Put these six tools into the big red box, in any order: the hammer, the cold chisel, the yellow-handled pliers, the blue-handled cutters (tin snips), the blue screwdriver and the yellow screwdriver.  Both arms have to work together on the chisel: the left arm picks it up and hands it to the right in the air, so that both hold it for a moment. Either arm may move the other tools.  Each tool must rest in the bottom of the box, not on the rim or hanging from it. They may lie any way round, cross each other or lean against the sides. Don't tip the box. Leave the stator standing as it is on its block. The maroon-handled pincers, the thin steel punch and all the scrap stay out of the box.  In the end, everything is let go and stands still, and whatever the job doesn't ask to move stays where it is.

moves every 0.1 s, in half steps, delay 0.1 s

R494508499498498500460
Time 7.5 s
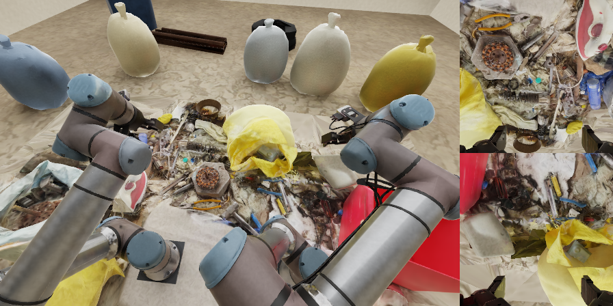C551 R600631366506588547401500512087 L424630385506587549401500512088

R486516498498496498460
R465538494494490499460
R449556490492486497490
R422586483487478495460
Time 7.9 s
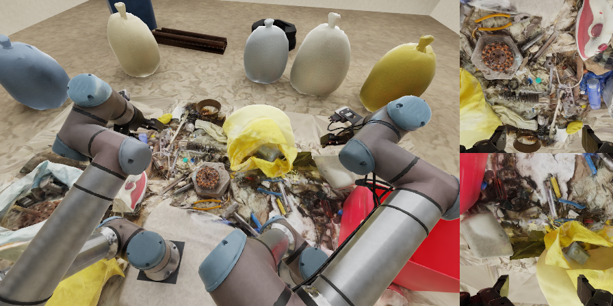C551 R599633365505589546401500511073 L424630385506587549401500512088

R401610479485470494471
R381632475481464494485
R366648471479460492489
R358656469479458492492
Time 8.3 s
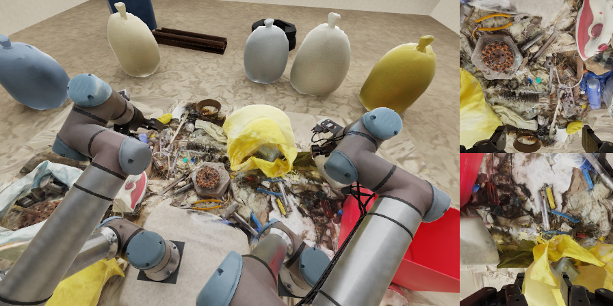C551 R587645363502591541400503499041 L424630385506587549401500512088

R354662468477458492500
R351664466477456490500
R349666466477456490500
R349666464477456490500
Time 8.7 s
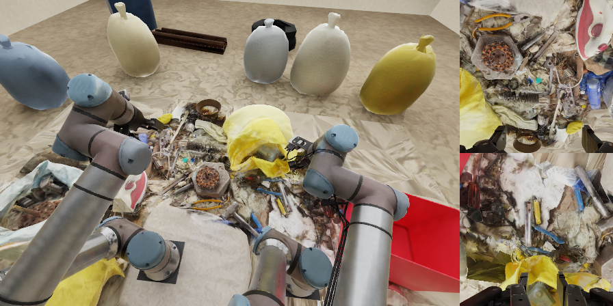C551 R570664360499595533402505481036 L424630385506587549401500512088

R349666464477456490500
R349666464477456490500
R349668464477456490500
R349668464477456492500
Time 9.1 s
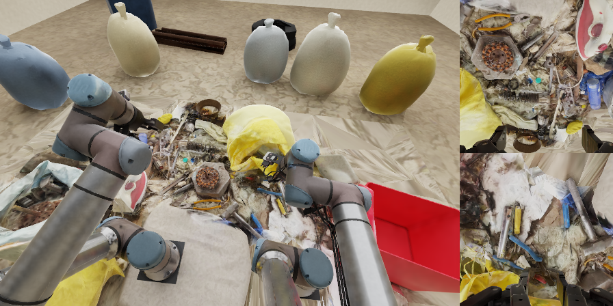C551 R552684356497597523407506463036 L424630385506587549401500512088

R351668462477456492500
R353664464477456492500
R357660464477458492500
R367646466479460492500
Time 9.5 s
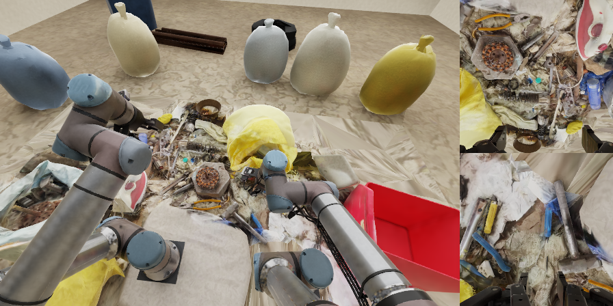C551 R534704353497599513416504446036 L424630385506587549401500512088

R380636469481464492500
R398614473485470494500
R415598477487474493500
R436572485491480495500
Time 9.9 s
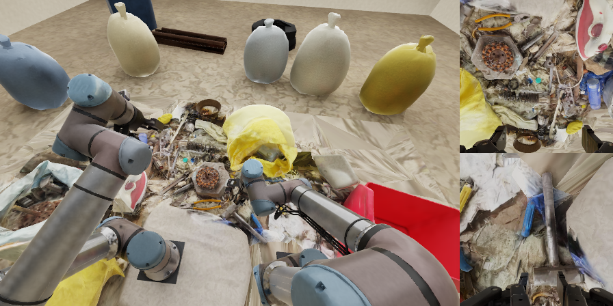C551 R519721349498600504425501434036 L424630385506587549401500512088

R451554489494486497500
R469534495496492498500
R482520498
R490510499
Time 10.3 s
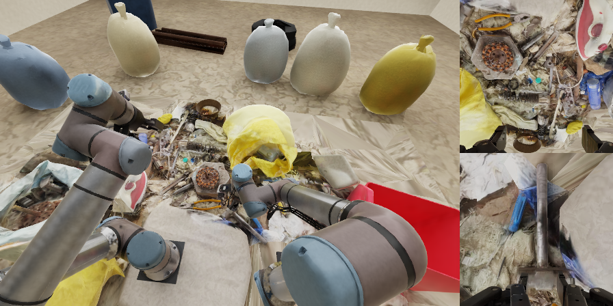C551 R513728347500600501430500429036 L424630385506587549401500512088

R494504501
R496502500
hold
hold
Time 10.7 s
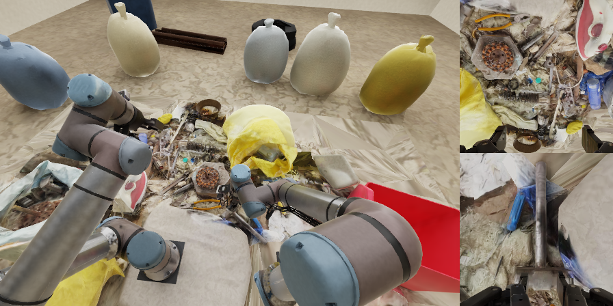C551 R512729347500600500430500428036 L424630385506587549401500512088

hold
R500510500
R500520500
R502550498
R505578491
R507604491
R509622489
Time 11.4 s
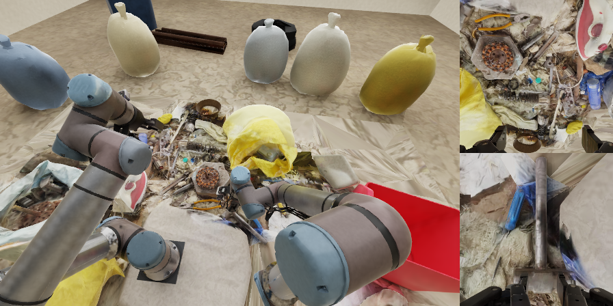C551 R512734347500600501430500428036 L424630385506587549401500512088

R507620491
R505612491
R503594494
R502576496
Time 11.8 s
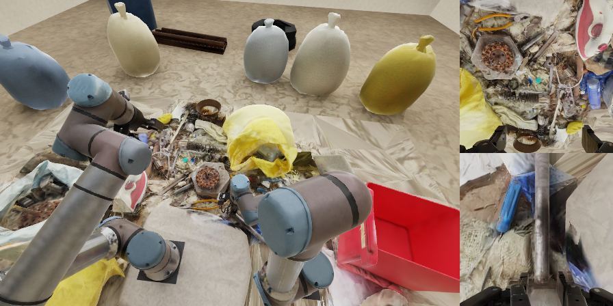C551 R512748346500600501430500428036 L424630385506587549401500512088

R500560498
R498548500
R496536502
R494526505
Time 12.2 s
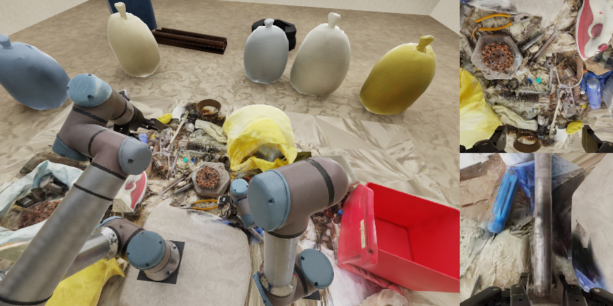C551 R512756346500600500430500428036 L424630385506587549401500512088

R494520505
R493514507
R494510505
R496506504
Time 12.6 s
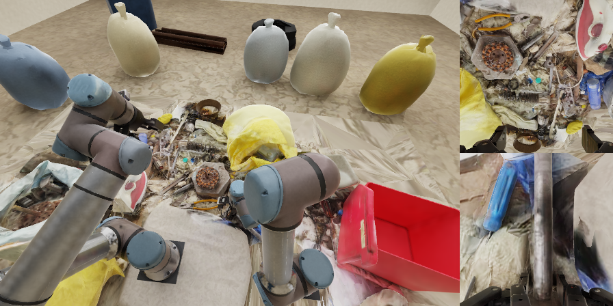C551 R512759347500600500430500428036 L424630385506587549401500512088

R498504502500500500464
R498502502500500500464
R500500500500500500464
hold
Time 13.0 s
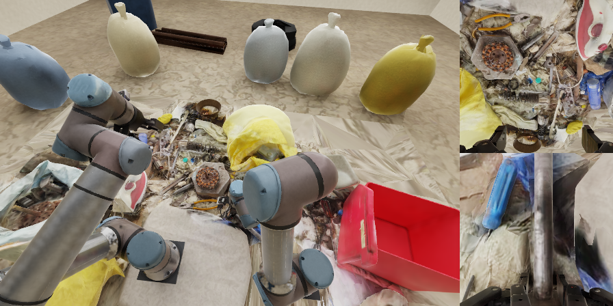C551 R511759347500600500430500428032 L424630385506587549401500512088

R500500500500500500472
R500500500500500500477
R500500500500500500477
R500500500500500500477
R500490500
R500478500
R500454500
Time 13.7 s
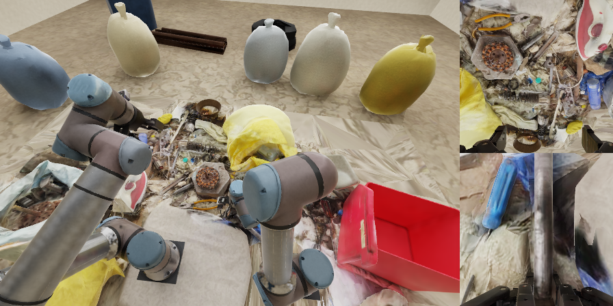C551 R511759347500600500430500428023 L424630385506587549401500512088

R498432502
R500394502
R502362502
R518328502
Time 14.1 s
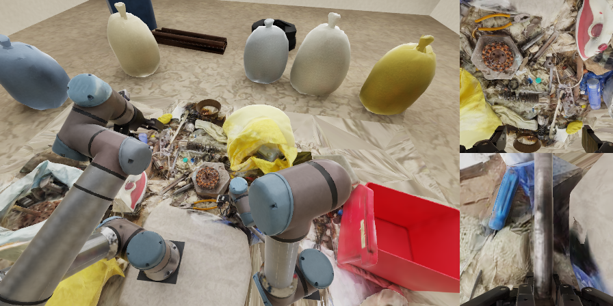C551 R511750347500600500430500428023 L424630385506587549401500512088

R532302502
R563292501
R585290501500502502490
R617302499500504502490
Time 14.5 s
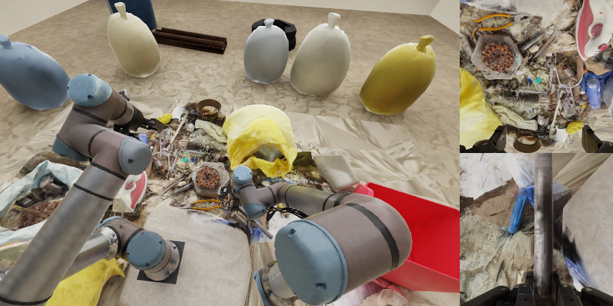C551 R515730347500600500430500428023 L424630385506587549401500512088

R638314497498506502490
R661330496498508502490
R675342497498508502490
R683350496498508502490
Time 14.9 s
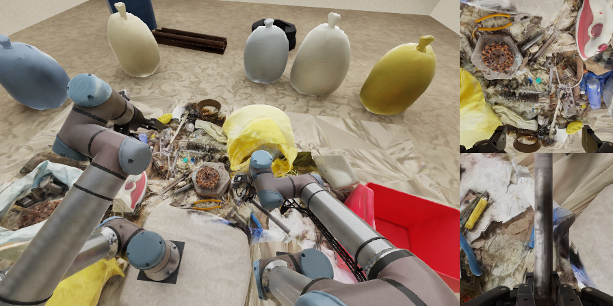C551 R531707348499600499429499430023 L424630385506587549401500512088

R689356495500508502490
R691360495500508502490
R694362493500508502490
R696366490500508502490 L500512500498504500460
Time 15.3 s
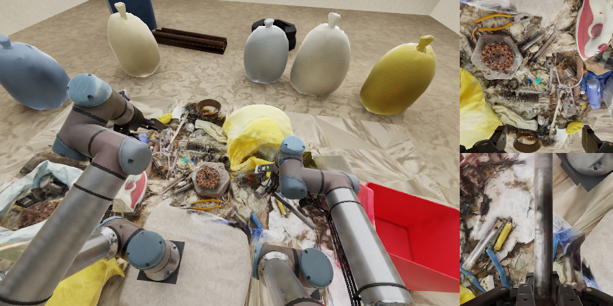C551 R556688348498600498426498433023 L424630385506587549401500512088

R700370488500508502490 L502524500496506502460
R703378484500508502490 L504556502492514505460
R707384479498508502490 L508586503489522507490
R712396472498508502490 L511630505483534510460
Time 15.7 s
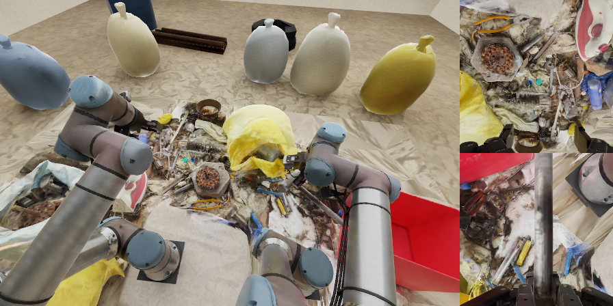C551 R577675347497600498424497435023 L424633385506588547401499514066

R716404466498510502490 L515666504479542514476
R721422457498510502490 L515698504476550517486
R722436449498510502490 L517718504474556517486
R725454441498510502490 L516730502472558517500
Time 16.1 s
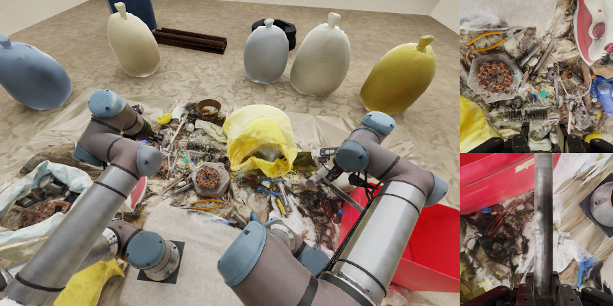C551 R603663344496600498422495438023 L426651386508592539405496530034

R726468435498510502490 L516736502470560517500
R728482431498510502490 L516738502470560519500
R728490431498510502490 L516738500470562519500
R728498432498508502490 L516736500470560519500
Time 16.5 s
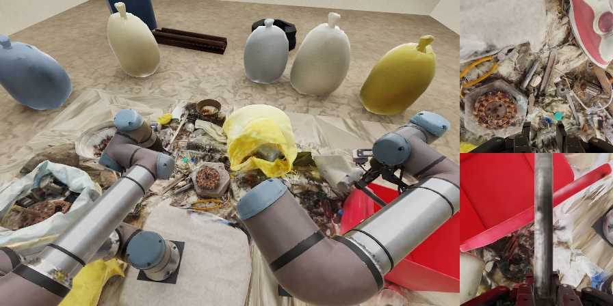C551 R630659337494600497419494441023 L428679387509596525416494553033

R724504435498508502490 L516734500470560519500
R709508441498508502490 L516716500472556517500
R693512446500506502490 L514700500473552515500
R664512454500506502490 L512670499477544513500
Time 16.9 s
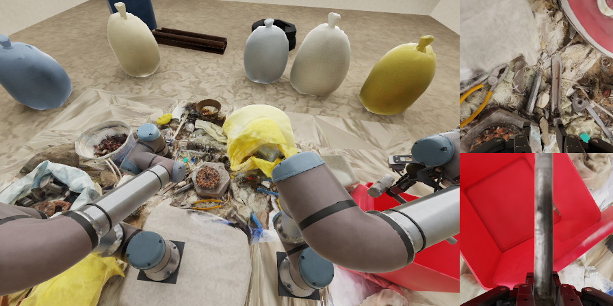C551 R656659329493600497417492444023 L430707388505599511432495573033

R641512462 L510646499481538512500
R605510470 L508610499485528510500
R580508479 L506582499489522507500
R551504486 L504554498492514505500
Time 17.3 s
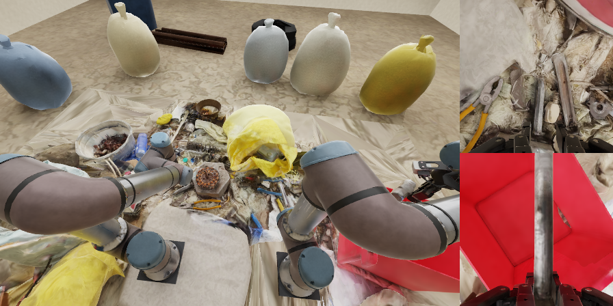C551 R674661325492600497416492446023 L431725388501600502445499583033

R531500491 L502532498496508502500
R517498494 L500518498
R510498497 L500508500
R506498497 L500504500
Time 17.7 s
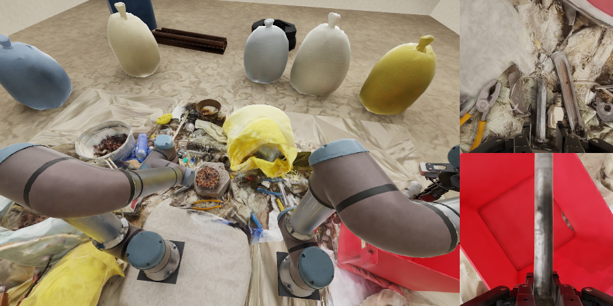C551 R678662324492600497416491446023 L432730388500600500449500586033

R504498498
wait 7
R502508500
R504518500
R512546497498502500490
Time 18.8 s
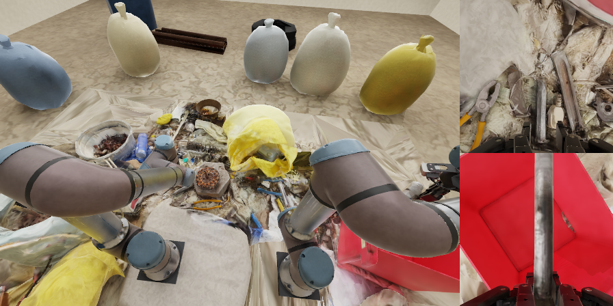C551 R679661323493600497416492446023 L432730388500600500449500586033

R517574494
R527616491496502504490 L496512498
R535646490497502506490 L494522497
R535678490497502506490 L483552490
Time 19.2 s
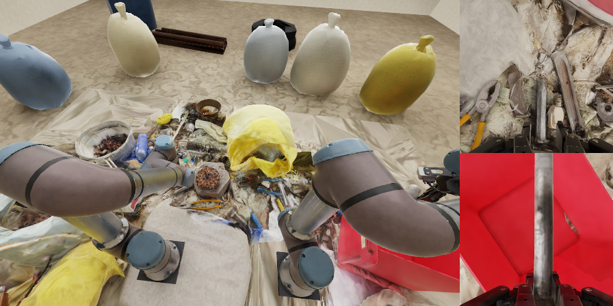C551 R682669323492600496416492447023 L432731388500600500449500586033

R533698488497502506490 L472580487500502500500
R523712491497500506490 L468606483
R513720492497500506490 L466624482
R506724495497500506490 L472620485
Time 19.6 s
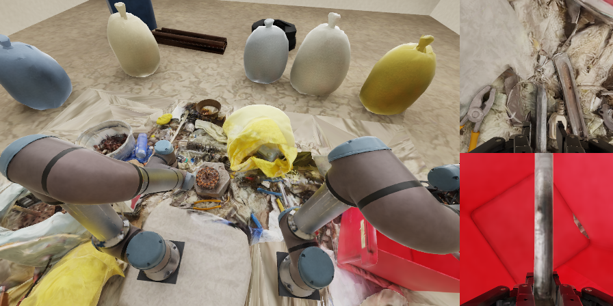C551 R686691322490599495416489447023 L429739386500600500449500586033

R500726498499502506490 L481612488
R496716498 L487592493
R494708499 L494576497
R492684499 L496558498
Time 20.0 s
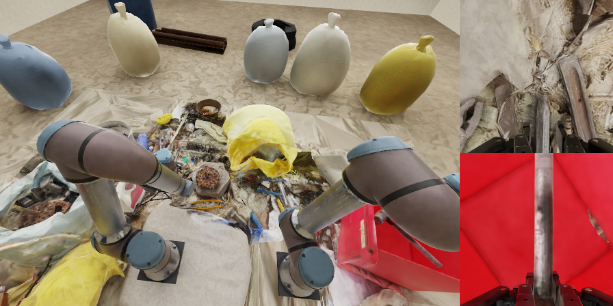C551 R687717321488599494416487448023 L427753385500600500450500587033

R492664499 L498546498
R492636499 L498536498
R492614499 L498528498
R494590499 L500518500
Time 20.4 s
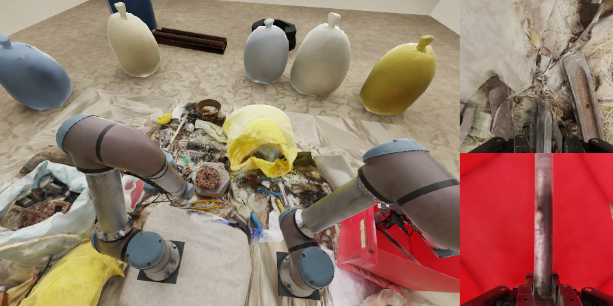C551 R687737321488599494416487448023 L426759385500600500450500587033

R494574501 L500512500
R494556501 L500506500500500500467
R494544501 L500502500500500500467
R494530501500500502515 L500500500500500500467
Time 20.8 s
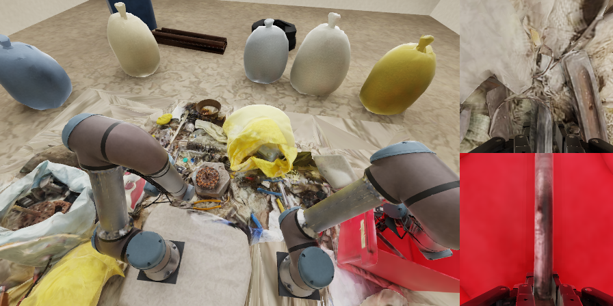C551 R687746321488599494416487448023 L426760385500600500450500587033

R494520501500500502515
R494512501500500502515 L500500500500500500481
R494508501500500502515 L500500500500500500481
R494506501500500502515 L500500500500500500481
